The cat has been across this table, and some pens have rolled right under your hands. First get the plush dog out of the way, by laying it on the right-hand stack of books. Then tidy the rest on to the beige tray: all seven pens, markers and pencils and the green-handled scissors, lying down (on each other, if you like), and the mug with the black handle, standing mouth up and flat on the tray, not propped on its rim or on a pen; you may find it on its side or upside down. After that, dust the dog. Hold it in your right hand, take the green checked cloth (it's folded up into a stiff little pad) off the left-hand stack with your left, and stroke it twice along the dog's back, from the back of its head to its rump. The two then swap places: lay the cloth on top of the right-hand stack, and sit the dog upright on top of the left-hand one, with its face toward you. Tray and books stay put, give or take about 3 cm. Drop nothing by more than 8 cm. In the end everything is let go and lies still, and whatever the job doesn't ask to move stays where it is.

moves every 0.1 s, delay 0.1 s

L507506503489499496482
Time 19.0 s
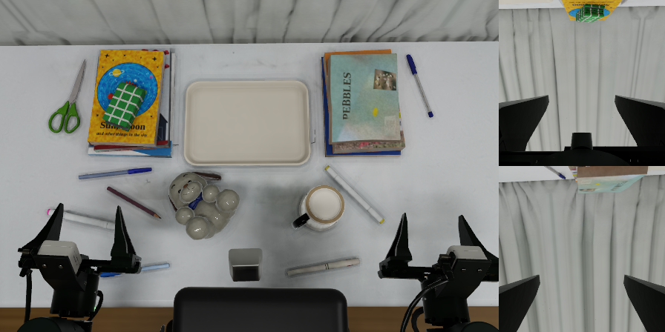C575 R565663275505515599400497506084 L437658279507505600400497508085

L514513507478498491482
L517512509471495488490
L518513511469492486500
L520516511467490486500
L520516510466488486500
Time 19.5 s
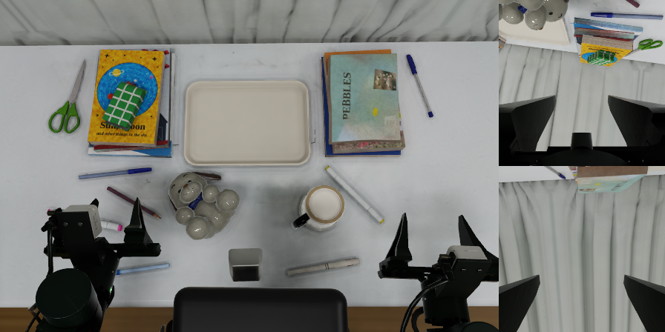C575 R565663275505515599400497506084 L446667282508545589401514502067

L521516509466487488500
L521517508465486489500
L523519507465485491500
L523518507465484492500
L522517506466483494500
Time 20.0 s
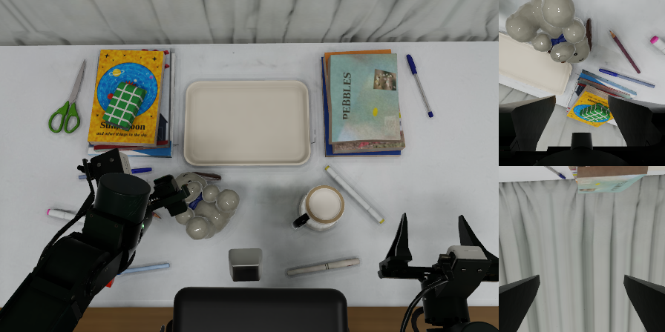C575 R565663275505515599400497506084 L457676286505586551407523470067

L521516505467483496500
L517514502471486499500
L514512500475488500500
L509508499482491501500
L506505499487493501500
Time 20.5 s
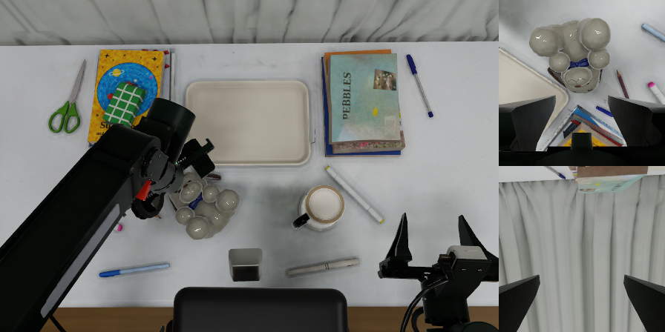C575 R565663275505515599400497506084 L466682289503600508418507443067

L502501499493496501500
L500500499497498501500
hold
hold
hold
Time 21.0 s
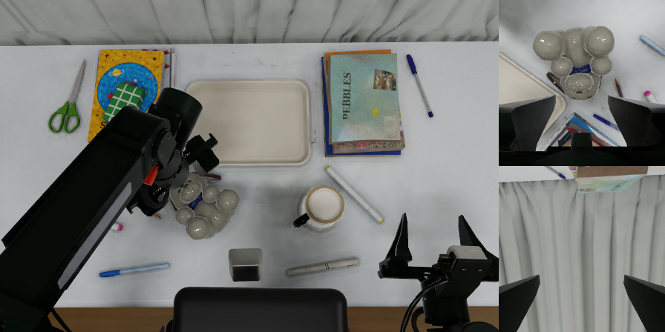C575 R565663275505515599400497506084 L467683289503600501421503439067

L503510498
L507521496
L506529497
L503529500
L500523502
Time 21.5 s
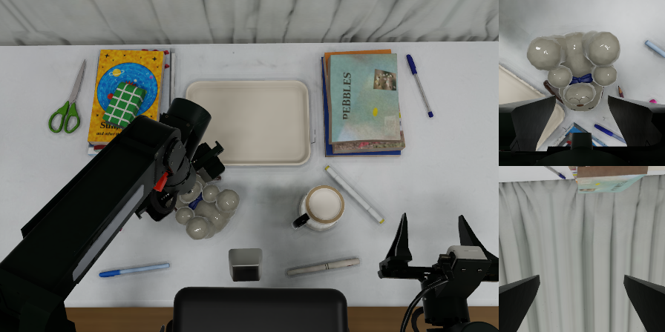C575 R565663275505515599400497506084 L469691287502600499421501439067

L500517502
L500509502
L500504501
L499501500499500501460
L499501500499500501460
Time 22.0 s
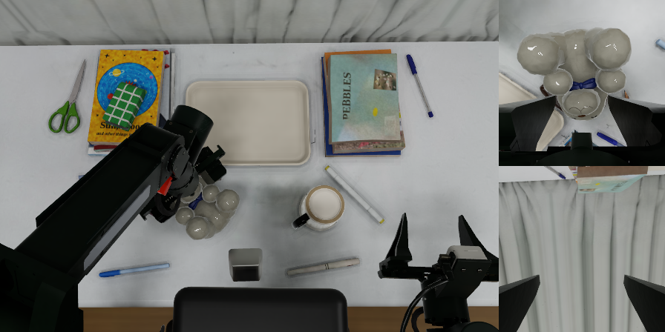C575 R565663275505515599400497506084 L469696288503600500421502439059

L499501500499500501460
L499500500500500501463
L499500500500500501463
L499500500500500501463
hold
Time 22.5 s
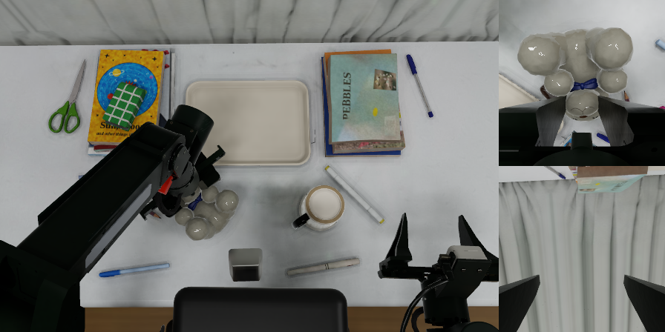C575 R565663275505515599400497506084 L469696288502600499421501439038

hold
R490501504493496510500 L499486500
R480502507485492520500 L499472500
R471501510480489528500 L504464502
R467502510478488532500 L509463502500500499490
R465504510476488534500 L512475501501498485490
R465503509475489534500 L512485501503495472490
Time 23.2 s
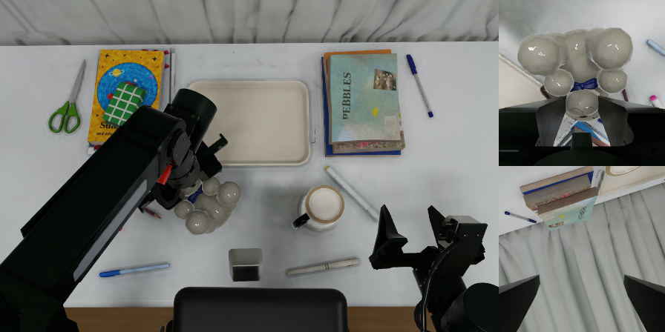C575 R554664279482541590407464498084 L472684289504600500421504439038

R465502509474490534500 L516491504504493463490
R465501509474490533500 L520491507505494460490
R465500508473490533500 L525489509505495458490
R466500508473490533500 L526488510505495458490
R466499508472490532500 L526487510504496458490
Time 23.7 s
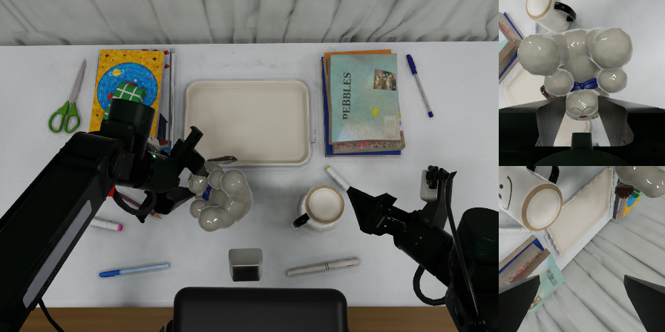C575 R538665283444555561437423512084 L478681290556582508444545430037

R466499508472489531500 L526485510504496458490
R466498508472489531500 L524485510504497459490
R466498507471489531500 L523484510503498459490
R467497507471489530500 L519483509503499465490
R468496508472488529500 L515482507504500470490
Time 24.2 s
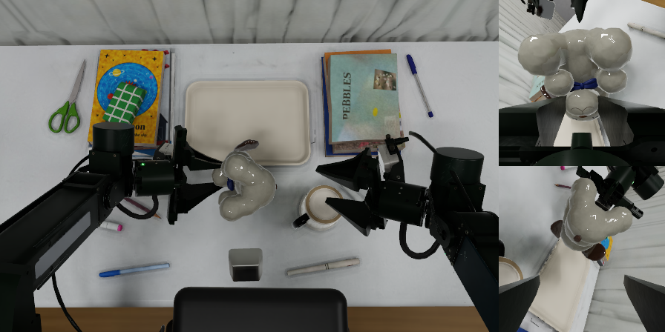C575 R523665287412541526474415545084 L488679294592536517487568427037

R473496507476489525500 L510483504504501478490
R477496505479491521500 L508485501504502484490
R484495504484493515500 L505488499503502490490
R489496503489494511500 L502492498502502495490
R495497502494497507500 L501494497502502498490
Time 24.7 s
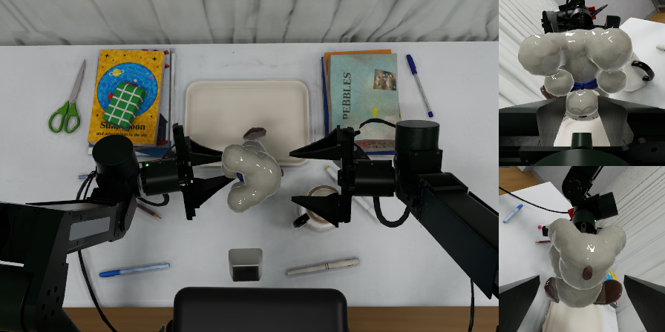C575 R512664291401515504491428569084 L492675297597511520507570429037

R498499500497498504500 L501496496502503499490
L501496496502503499490
R499501498 L501496496503503499490
L501495497503502499490
L501495497503502499490
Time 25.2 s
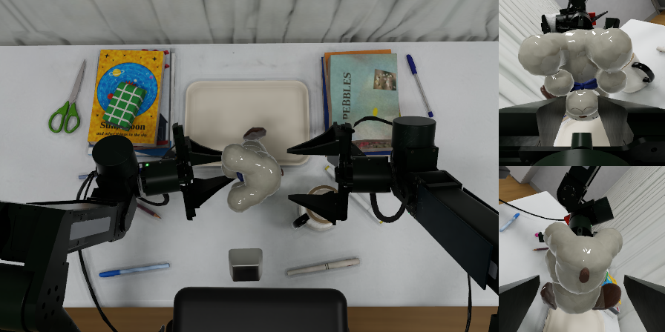C575 R511664291401512502493430571084 L492675296597510520507569428037

L501495497503502499490
L500495497503502499490
L500495497503502499490
L500497497503502499490
L500497497502502499490
L500497497502502499490
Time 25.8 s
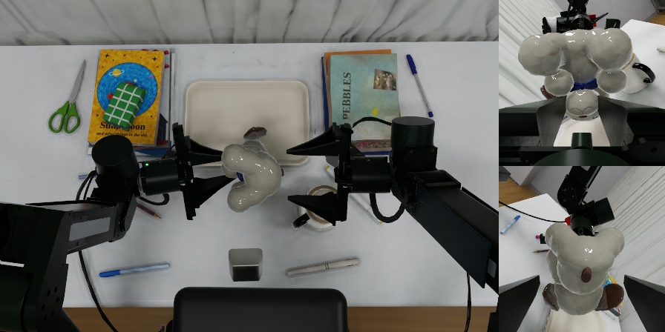C575 R511664291401511501493430571084 L492675296598510520507570429037

L500498497
L500498498
L500498498
L500498498
L500498497
L500498497
L500499498
hold
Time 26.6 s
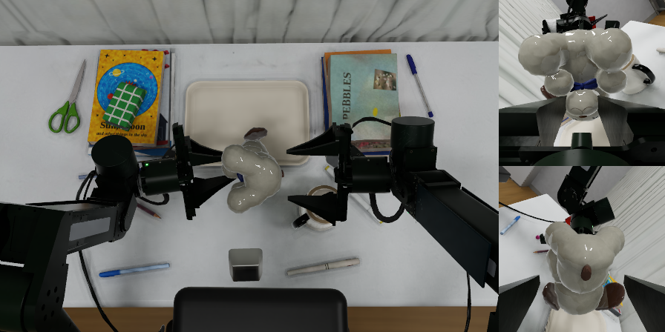C575 R511664291401511501493431572084 L492674296598509519507570429037

hold
hold
hold
hold
hold
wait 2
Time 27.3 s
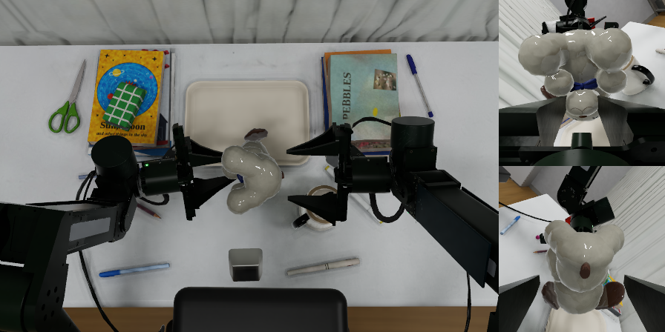C575 R511664291401511501493431572084 L492674296598509518507571430037

R491503501
R481505503500500502500
R475505504
R475502505
R480500505
R484502504
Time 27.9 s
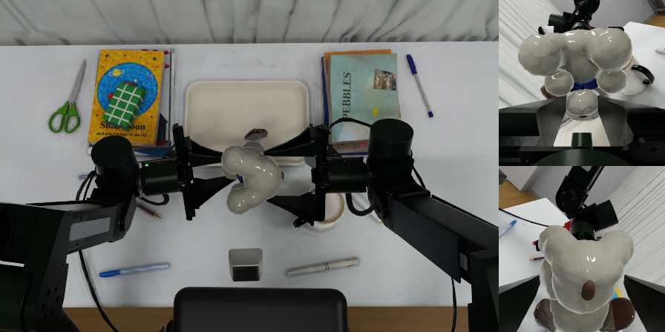C575 R501665291400508499493431572084 L492674296598509518507571430037

R492502503
R498502502
R501501502500502500460
R501502502501501500460
R500501501502501500460
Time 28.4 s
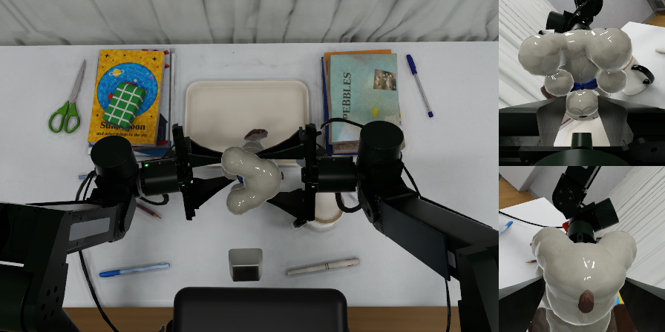C575 R499665291400508500494432573067 L492674295598508518506572431037

R500500502502501499460
R500500502503501499460
R500500502503502499460
R500500502503502500460
R500500502503502500490
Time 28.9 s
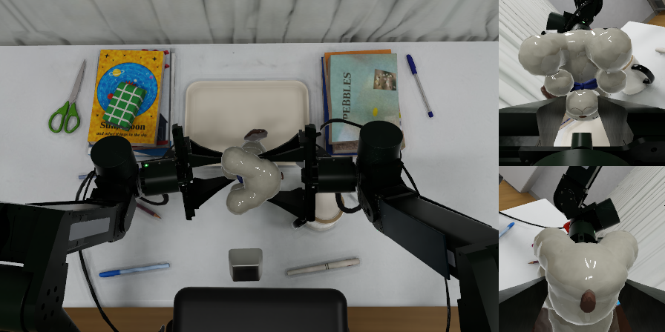C575 R499666291400508499494433574063 L492674295598509518506572431037

R500499503503501500490
R500499503503501499490
R500499502503501499490
R500500502504501499490
R500500502504502500490
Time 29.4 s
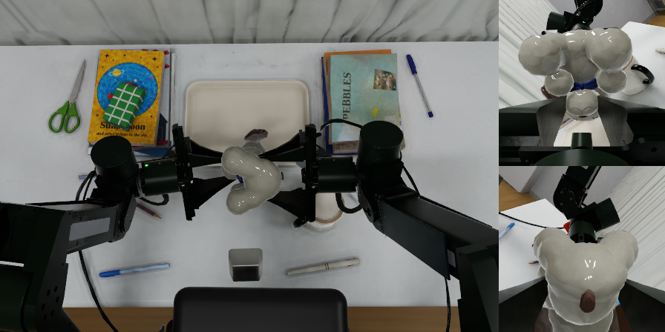C575 R499666291400508499494433574063 L492674295598509518506571430037

R500499502504502500490
R499499502504501500490
R499499503504501499490
R499499503504501499490
R500500502504501500490 L500500501500500500530
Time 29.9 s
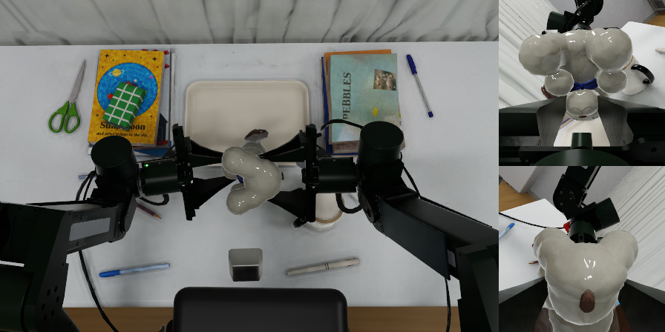C575 R499666291400508499494434574062 L492674296598509518506571430037

R499499502505501500490 L500500500500500500530
R499499502505501500490 L500499499500501500524
R500497503505501500490 L500500497501502500506
R500498503503502500490 L483497496
R500498503503502500490 L467495494503501499500
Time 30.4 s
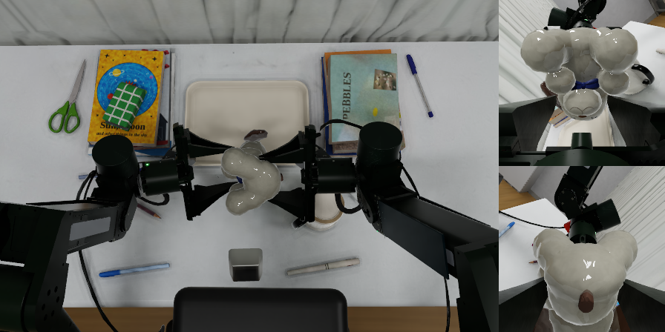C575 R498666291400508499494432573061 L492675296598510519507569428065

R500498502 L456495491503501499500
L455496489503502500500
R512501508510500491490 L458499488496495511500
R523502516518499483490 L461503486489487523500
R533505520525497476490 L462507487487480529500
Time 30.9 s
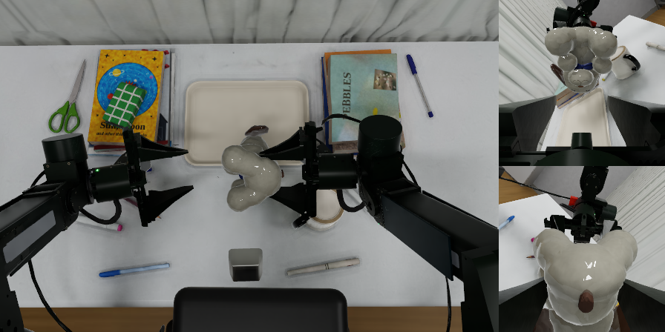C575 R500665294401514500490427568061 L472673294595519525506566425065

R536511518527494472490 L460508491487475529500
R538512516528490471490 L458509494489469526500
R538512516527488470490 L456509495491466524500
R539510518526485470490 L455507496495463522500
R539508519525483470490 L454505497499462520500
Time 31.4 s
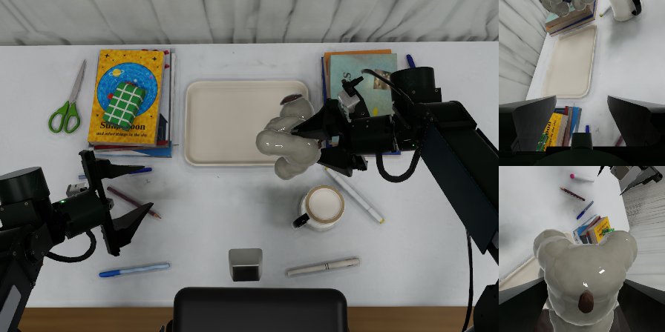C575 R517667305415553504451418530061 L454676289558561553517555418065

R539508519523481470490 L455504497505461517500
R540508520521480470490 L455503498509461515500
R540508520519478470490 L460500500511466512500
R541508520517477470490 L464497501513472510500
R541507520515476470490 L474496501511480507500
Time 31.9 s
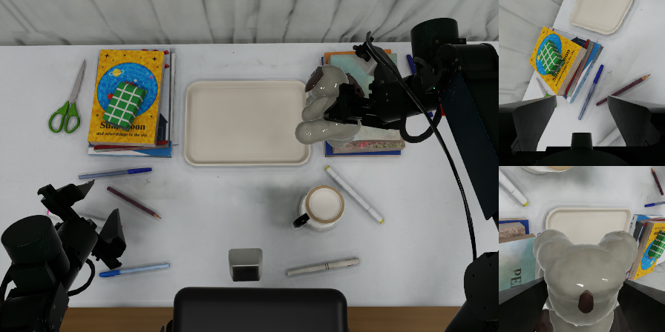C575 R535670317445583507417447484061 L435680287504565576544567441065

R542506521513475470490 L482495501509486505500
R540506520510475470490 L490494502506493503500
R538506518508475471490 L495496502504498502500
R529509513504481477490 L498496502
R522512509502486484490 L498497502
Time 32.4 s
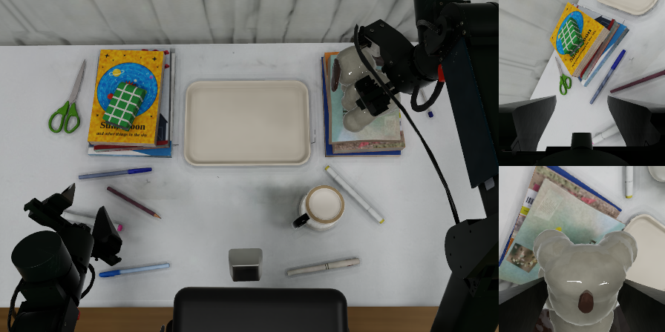C575 R552673328482598512417492445061 L429680287488557581550574455065

R512514504501493492490 L499497502
R506514502500497496490 L499497501
R503508502 L499497501
R503503502 L500497501
R503502500 L500498501
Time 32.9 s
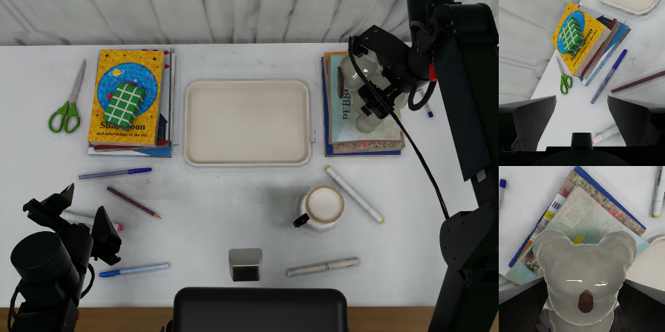C575 R556678329491599511422500438061 L429679287487557581550575456065

R502502500 L500498501
R503502500 L500498501
R503502500 L500498501
R502502500 L500498501
R502502500 L500498501
R503502500 L500497501
R503502500 L500498501
R502501501
R502501501
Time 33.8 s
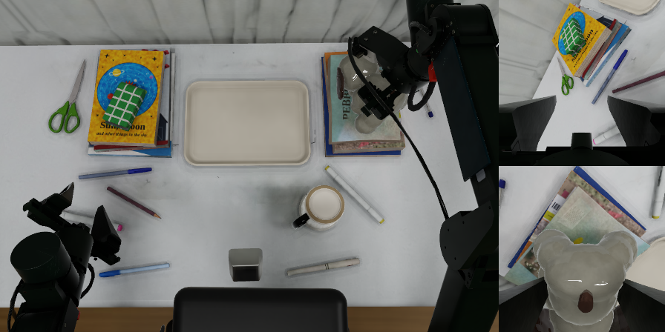C575 R556678329491599511422500438061 L429679287488556582549575456065

R503501500
R503501501
R502501501
R503501501
R503501501
R503501501
R503501501
R502501500
R503500501
R502501501
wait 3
R503503499502503498490
R504505498504506498490
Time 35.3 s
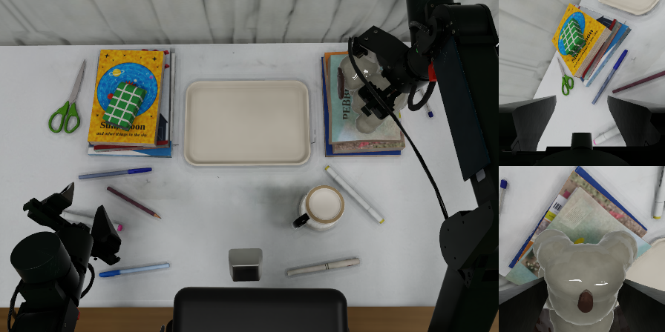C575 R557679329492599511422501438061 L429679287488556582548575456065

R504503500505506498490
R502501503504504499490
R501503502502502499490
R500504500
R500505500
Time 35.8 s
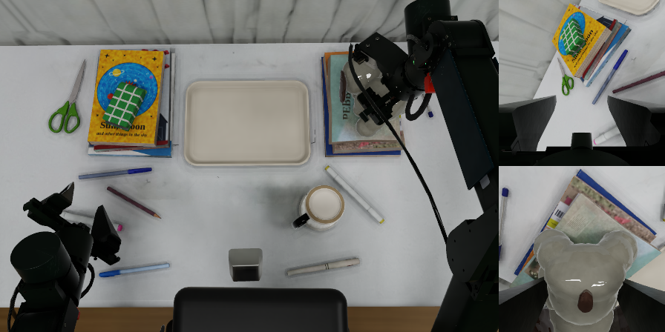C575 R558682328495599515419504441061 L429679287488556582548575456065

R500505501
R500505501
R500500500500500500490
R500500500
hold
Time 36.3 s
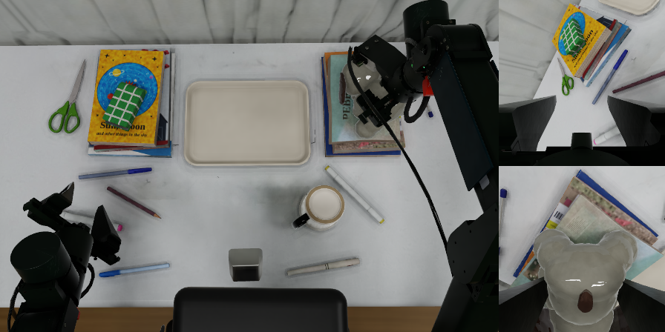C575 R558683328495599515419505442061 L429679287488556582548575456065

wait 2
R500499500500500500523
R500497500500500500523
R500496499500500500518
R500496499
R501482496
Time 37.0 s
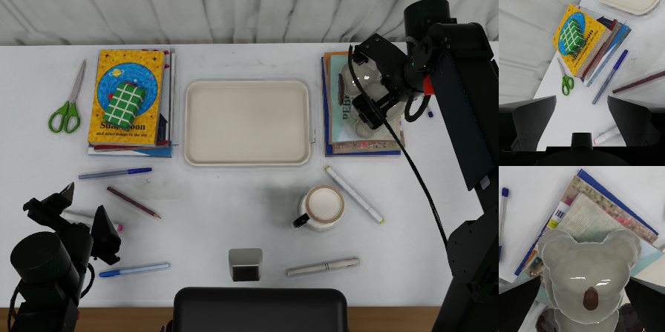C575 R558682328495599516419505442082 L429679287488556582548575456065

R502469493
R501467480499497498500
R500470470498495497500
R486484457495486492500
R474495449493479488500
